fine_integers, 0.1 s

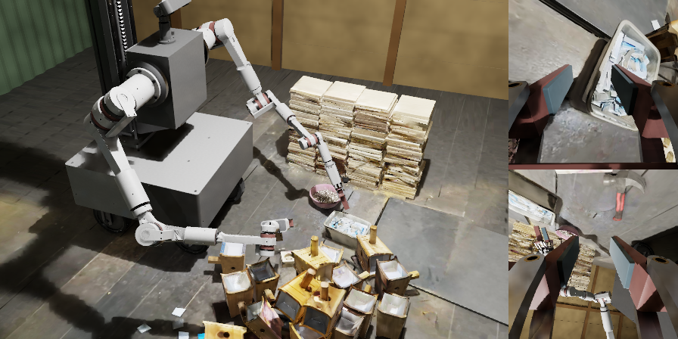R 493 -144 225, -10 79 -61, -94 -28 -20, 37. L 678 207 104, 51 -26 -82, 19 -90 40, 45. Camera 873 -1470 1412, -28 77 -56, 94 34 0
49255,-14355,22519,-19418,13074,7603,3654,67825,20674,10353,26710,4102,6982,4504

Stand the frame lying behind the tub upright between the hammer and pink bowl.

49142,-14193,22284,-19538,13087,7587,3644,73170,12277,13419,26877,-80,9282,4626
